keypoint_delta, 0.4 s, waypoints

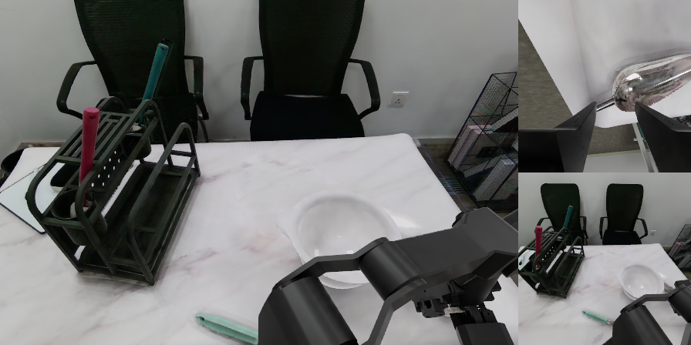R 353 542 229, 32 94 8, 2 -9 100, 45. Camera 642, 1 70 71, 100 -1 0

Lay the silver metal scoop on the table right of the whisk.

R423448458508503545521468546
